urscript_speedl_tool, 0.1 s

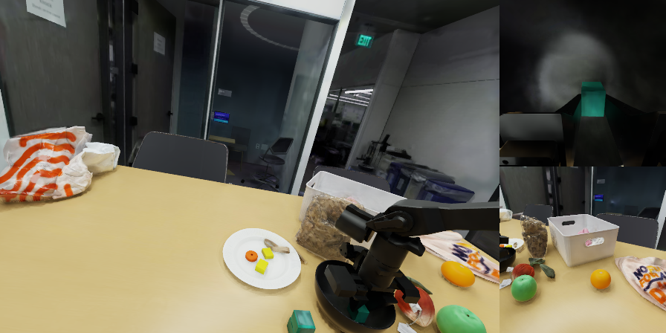R 327 394 329, 0 100 1, 100 0 6, 21. Camera 431, 6 32 95, 98 -19 0

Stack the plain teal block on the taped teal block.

speedl(in_tool([-0.017, -0.014, -0.166, -0.01, -0.02, 0.01]), a=5)
rq_move(255)
